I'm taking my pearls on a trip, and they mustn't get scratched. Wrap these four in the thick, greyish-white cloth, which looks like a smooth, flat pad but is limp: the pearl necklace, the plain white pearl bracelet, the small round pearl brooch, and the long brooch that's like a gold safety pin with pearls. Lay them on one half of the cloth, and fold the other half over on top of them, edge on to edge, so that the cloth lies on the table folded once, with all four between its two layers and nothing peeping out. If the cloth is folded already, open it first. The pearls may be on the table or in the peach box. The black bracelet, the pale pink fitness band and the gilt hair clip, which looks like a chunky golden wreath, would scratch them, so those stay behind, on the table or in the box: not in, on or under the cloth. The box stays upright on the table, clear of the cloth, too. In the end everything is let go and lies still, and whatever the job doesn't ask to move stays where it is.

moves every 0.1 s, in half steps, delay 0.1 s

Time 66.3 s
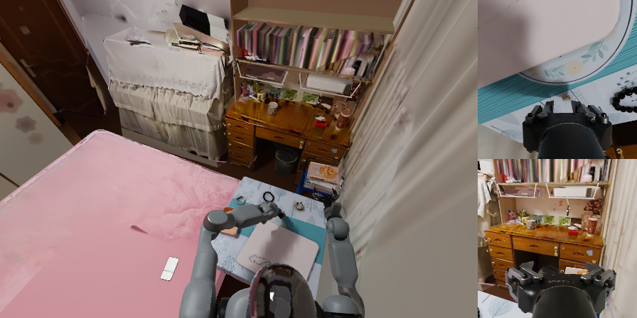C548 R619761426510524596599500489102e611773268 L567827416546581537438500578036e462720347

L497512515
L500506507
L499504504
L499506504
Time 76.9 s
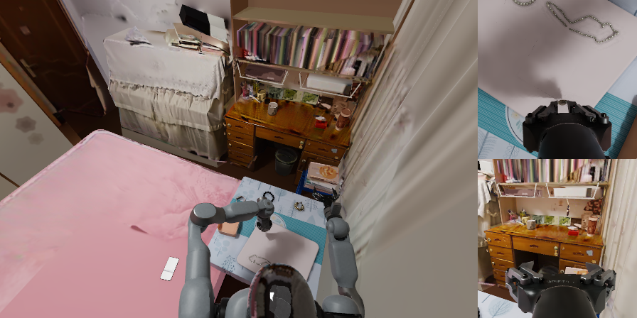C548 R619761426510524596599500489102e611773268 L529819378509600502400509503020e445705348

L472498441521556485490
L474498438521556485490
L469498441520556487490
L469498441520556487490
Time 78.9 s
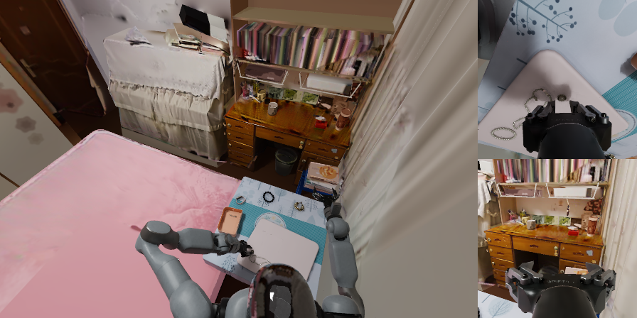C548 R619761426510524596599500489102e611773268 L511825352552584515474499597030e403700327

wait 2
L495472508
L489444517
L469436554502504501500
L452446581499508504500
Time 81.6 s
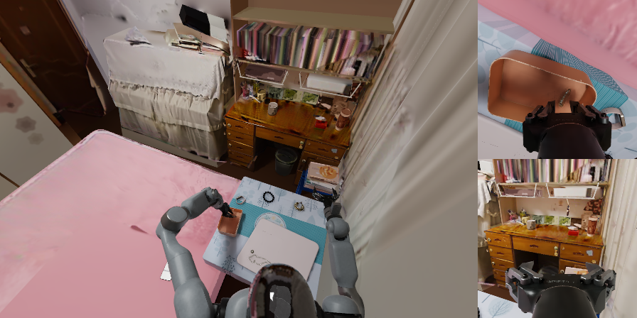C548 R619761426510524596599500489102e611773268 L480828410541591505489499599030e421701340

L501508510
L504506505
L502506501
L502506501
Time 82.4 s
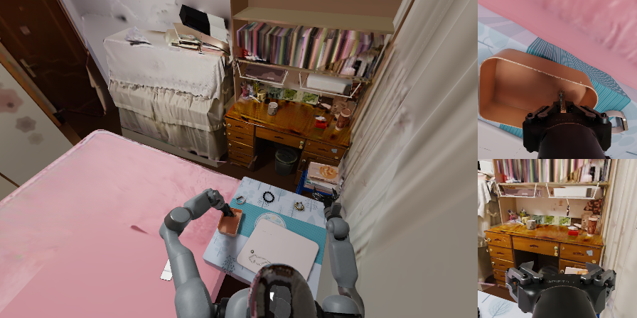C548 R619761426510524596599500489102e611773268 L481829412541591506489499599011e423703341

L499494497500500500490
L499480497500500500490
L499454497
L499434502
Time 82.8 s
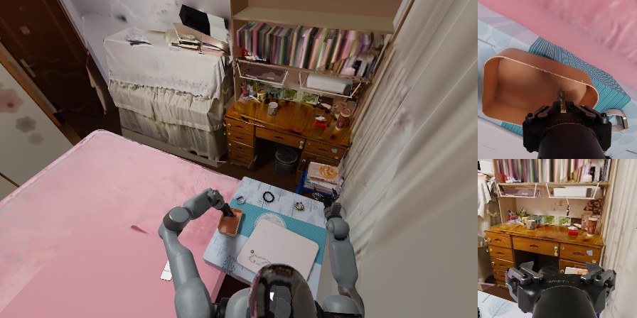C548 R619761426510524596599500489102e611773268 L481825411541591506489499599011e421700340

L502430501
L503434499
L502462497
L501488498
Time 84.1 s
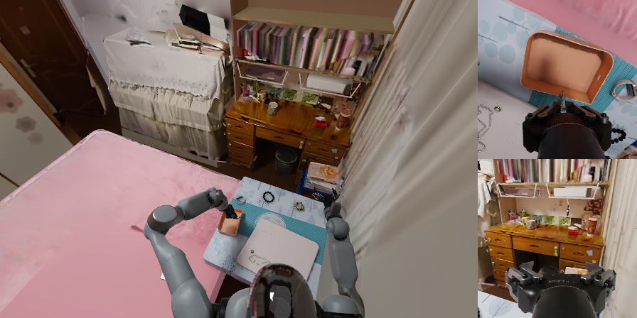C548 R619761426510524596599500489102e611773268 L491810393541591502499498600011e413687335

L569502387498518499490
L567506386498518499490
L567510386498518499490e497514501
L569512387500518500490e502518504
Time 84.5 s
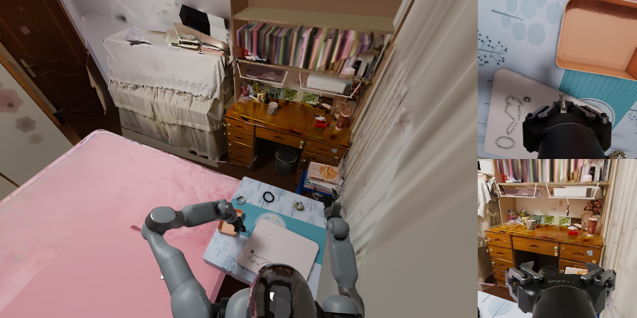C548 R619761426510524596599500489102e611773268 L504812372540592497511498599011e412687334

L570514386498516499490
L568512385498518499490
L567512386498518499490
L567512386498518499490
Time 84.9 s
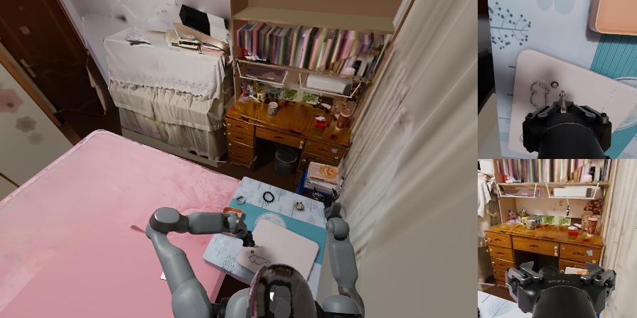C548 R619761426510524596599500489102e611773268 L517815350539592493522498597011e416691337

L566514388498518499490
L563516388498518499490
L546530418498512499490
L529542448498508499490
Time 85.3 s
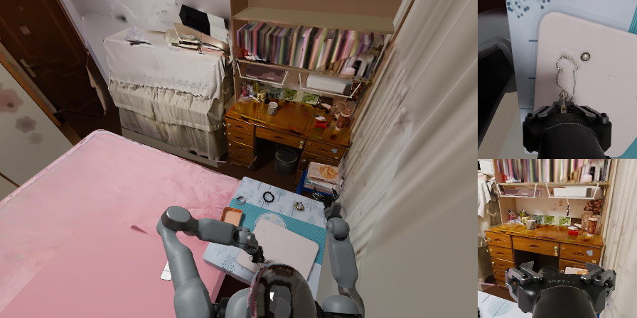C548 R619761426510524596599500489102e611773268 L529819329539591488533499594011e424696341

L510536480
L503522495
L501512506
L501510503
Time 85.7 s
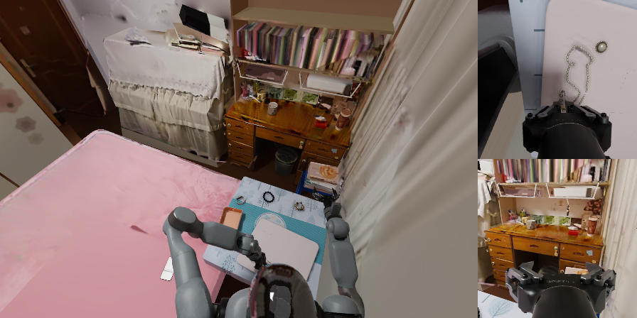C548 R619761426510524596599500489102e611773268 L531824327538591487534499594011e427700343

L501508503501498498515
L502504501500498500515
L500502500500500500513e509490504
Le509488504
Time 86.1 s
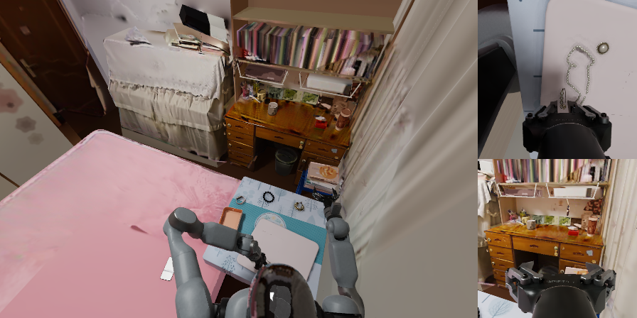C548 R619761426510524596599500489102e611773268 L531825326539591487534499594024e427701343

L498500506
L501498506
hold
hold
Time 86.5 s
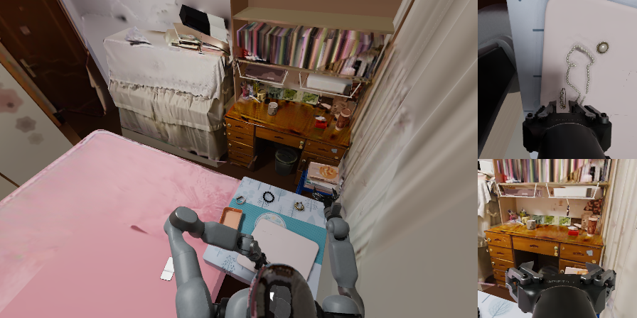C548 R619761426510524596599500489102e611773268 L531825327539591487534499594025e428699343

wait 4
L509472515501500498505
L515444531501502496505
L537448575500506486500
L553470606501508477500
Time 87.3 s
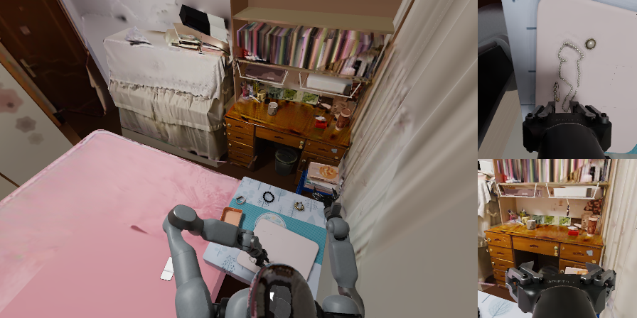C548 R619761426510524596599500489102e611773268 L535817332543589485537498593029e429696344

L554488633504506476500
L554492633503506478500
L554496633501506479500
L555496636503506481500
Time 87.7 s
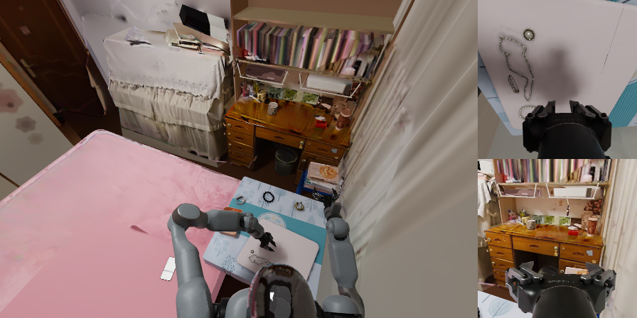C548 R619761426510524596599500489102e611773268 L548814357557580481542491590029e435700346

L553496635503504481500
L551494634501504479500e562568507
L538498611501502484500e557566501
L528500592503500488500
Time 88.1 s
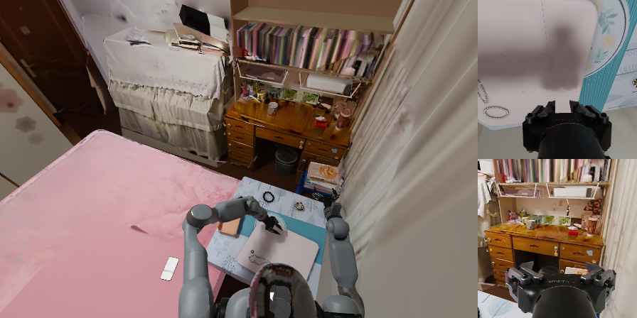C548 R619761426510524596599500489102e611773268 L559812380567571478545484588029e446709348

L512502551502498494500
L500502522
L496504502
L499504497
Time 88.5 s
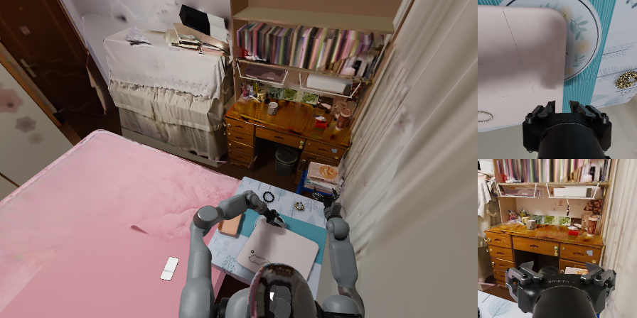C548 R619761426510524596599500489102e611773268 L560812386569569480544482588029e451713348

L499504497
L499502497
hold
hold
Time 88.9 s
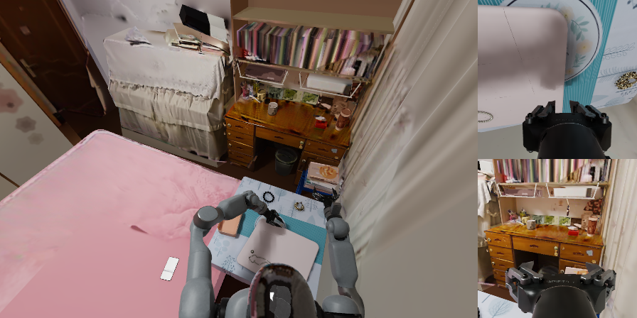C548 R619761426510524596599500489102e611773268 L560812386569569480544482588029e453715348

L520528491
L540556486
L551568481
L544564491
L526542500
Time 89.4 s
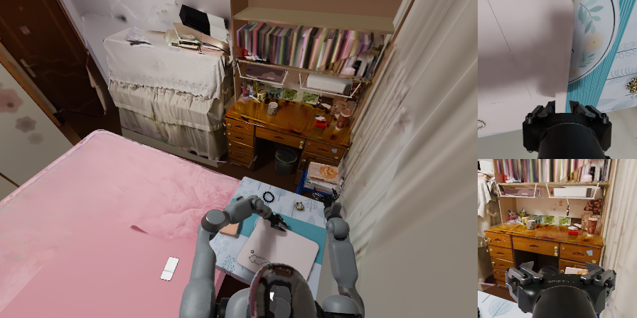C548 R619761426510524596599500489102e611773268 L570823382569569479545482588029e460721346

L513524502e517532489
L507512504e505524492
L507510500
L503508499500500500471
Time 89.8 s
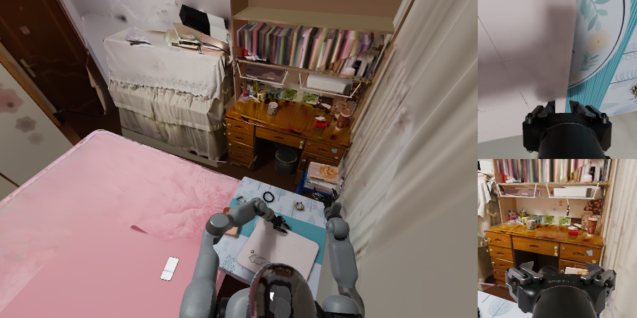C548 R619761426510524596599500489102e611773268 L572826382569569479544482588025e464726345

L501506498500502500471
L497506501500500500481
L497506498499500502491
L497504498501500503491
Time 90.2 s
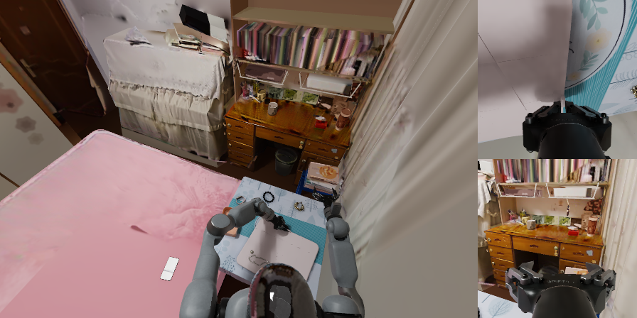C548 R619761426510524596599500489102e611773268 L573827383570569479544482588010e464727344

L497504498502500501491
hold
hold
hold
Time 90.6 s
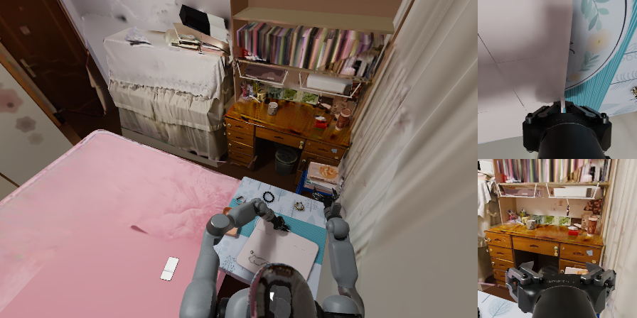C548 R619761426510524596599500489102e611773268 L572827382569569480544482588010e463726345

hold
L498470496503500499491
L496438495508500498491
L495412482510502495491
L497406465510502495491
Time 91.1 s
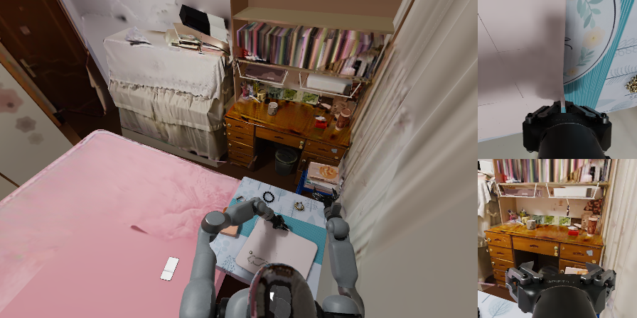C548 R619761426510524596599500489102e611773268 L570818382570570484543477587010e454720346

L491410448510502492491
L489412440510502492491e411460490
L485420435510502492491e413468484
L490416431511502490491
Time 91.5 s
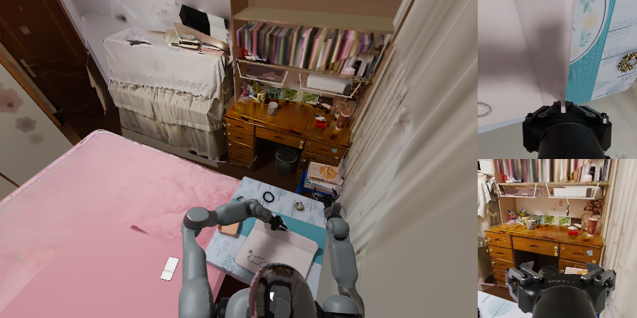C548 R619761426510524596599500489102e611773268 L565803373571569489542470585010e437710345

L483424427510502492491
L481428423510502492491
L477440418510502492491
L473448413510502492491
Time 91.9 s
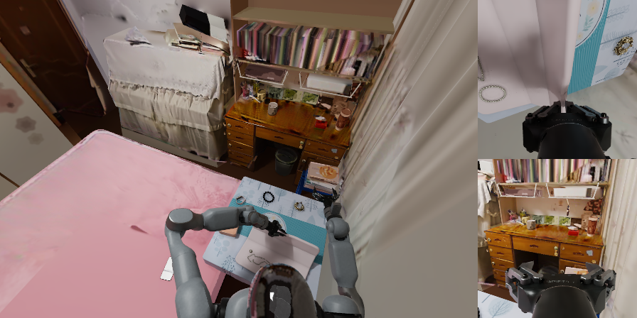C548 R619761426510524596599500489102e611773268 L559791360574567495540461583010e422704340

L469464408510502492491
L469476408508504491491
L468494407507504493491
L468508410509502494491
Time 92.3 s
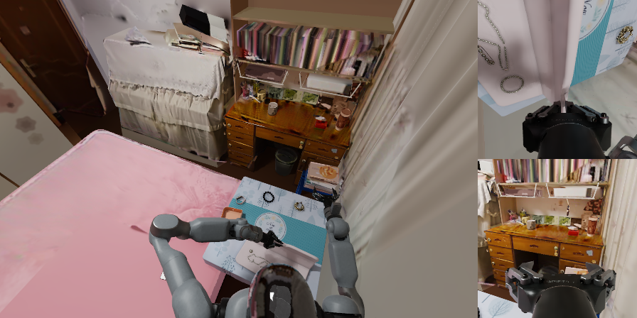C548 R619761426510524596599500489102e611773268 L551787344577564500539453579010e410702332

L468524410507500493491
L469532413507500493491
L470542418507500493491
L471544424507500493491e498498499
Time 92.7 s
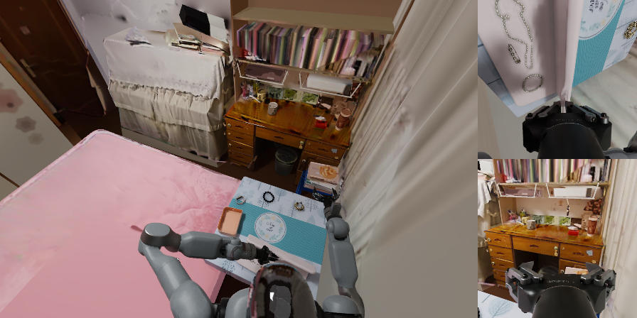C548 R619761426510524596599500489102e611773268 L544795328579561505537446575010e405704328

L472552429506500494491e544460546
L473556435508500495491
L475568443508500495491
L475576450509500494491e619512573
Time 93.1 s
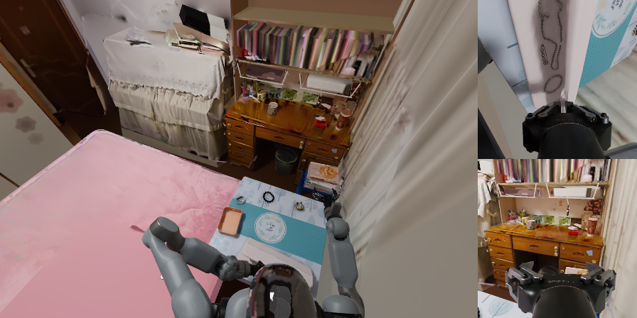C548 R619761426510524596599500489102e611773268 L538808314583556510533439572010e417704336

L481576471509500494491e613530557
L484576477507502497491
L492544495506500499521
L497516501502500501521e548500517
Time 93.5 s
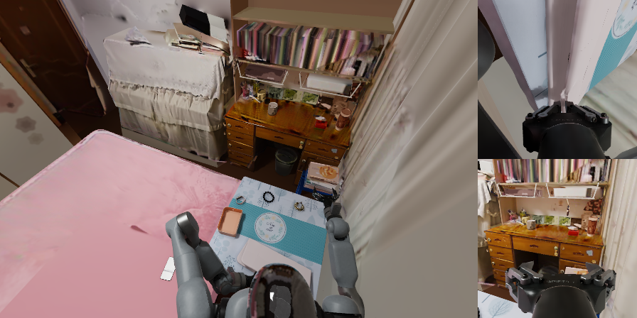C548 R619761426510524596599500489102e611773268 L535820309584554511532436570018e431707344

L501500506500498500518e543488518
L505496508501500498506
L501498506
L503496507
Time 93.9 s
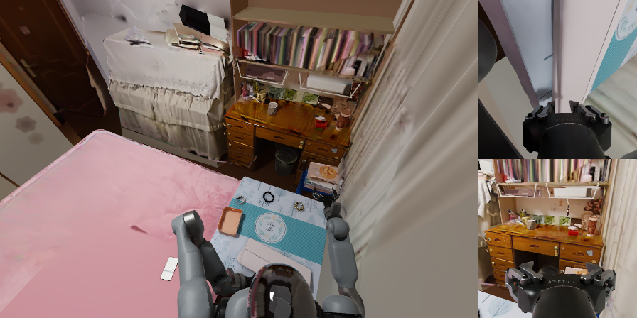C548 R619761426510524596599500489102e611773268 L536819310584553511532436570030e435707345

L502498504
hold
hold
hold
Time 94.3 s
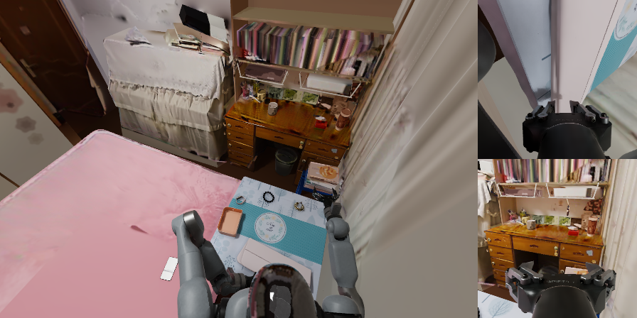C548 R619761426510524596599500489102e611773268 L536819310584553511531435569030e435706345

hold
L487480498
L472462499
L462442499500500500520e511428509
L457432500500500500520e524410511
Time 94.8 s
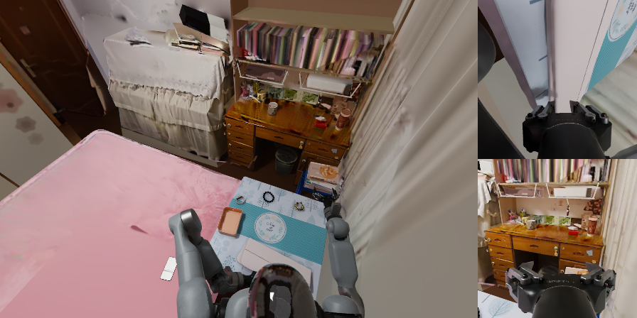C548 R619761426510524596599500489102e611773268 L531813311584553512531435569036e433698345

L451422502500502500514
L445416504
L454428508e514402490
L466444504e534422496
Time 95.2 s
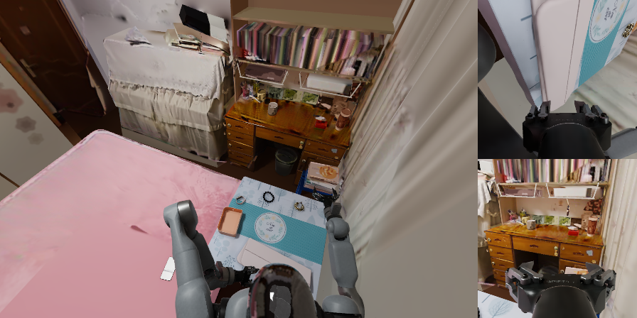C548 R619761426510524596599500489102e611773268 L520796314584553512531434569049e436679345

L483474496
L496492495
L501498496
L501498496
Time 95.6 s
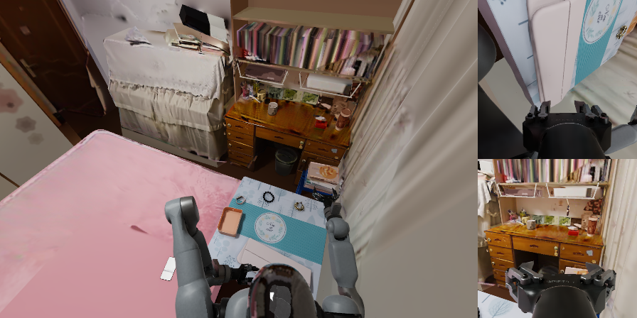C548 R619761426510524596599500489102e611773268 L519794313584553512531435569049e438673344

L501498496
L501498496
hold
hold
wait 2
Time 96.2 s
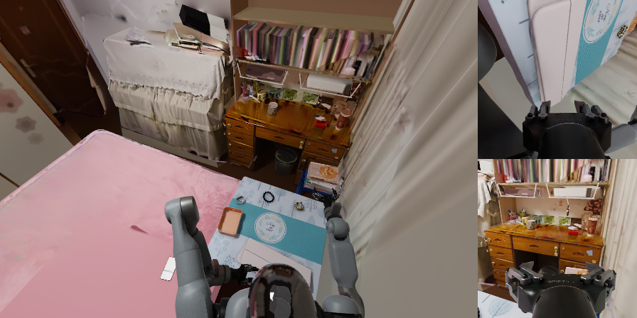C548 R619761426510524596599500489102e611773268 L519794313584553512532435569049e438673344

hold
hold
hold
hold
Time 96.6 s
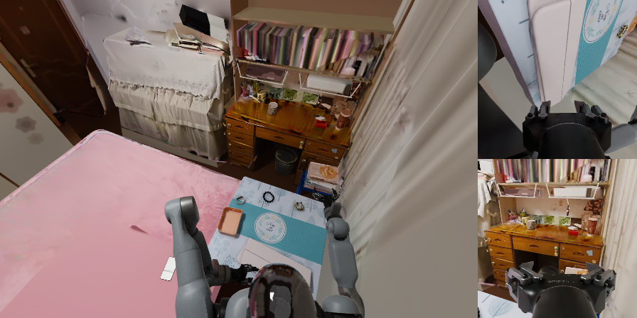C548 R619761426510524596599500489102e611773268 L519794313584553512532435569049e438673344

hold
hold
hold
hold
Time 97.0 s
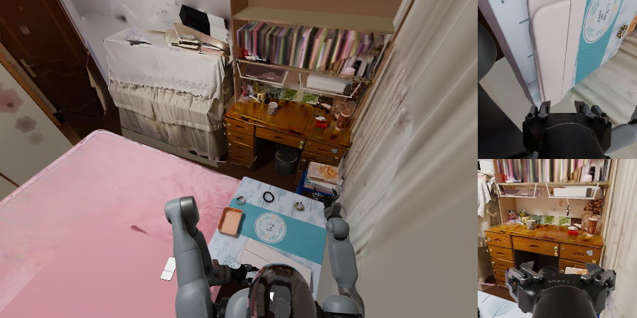C548 R619761426510524596599500489102e611773268 L519794313584553512532435569049e438673344

done
